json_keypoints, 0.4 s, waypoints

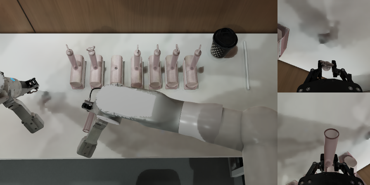R 454 141 66, 28 35 -90, 22 89 41, 19. L 522 351 81, 43 0 -90, -46 86 -22, 22. Camera 146 3 872, 42 -1 -91, 1 -100 2
{"right": {"points": [420.5, 99.8, 173.2, 449.2, 123.8, 57.5, 457.9, 158.7, 73.6]}, "left": {"points": [470.6, 350.5, 189.6, 512.1, 368.7, 76.5, 531.4, 332.8, 85.6]}}

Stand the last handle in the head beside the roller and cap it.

{"right": {"points": [444.2, 70.0, 175.4, 477.3, 122.8, 72.4, 488.2, 134.8, 84.0]}, "left": {"points": [491.6, 317.8, 229.3, 526.9, 312.7, 114.3, 540.0, 299.0, 120.7]}}
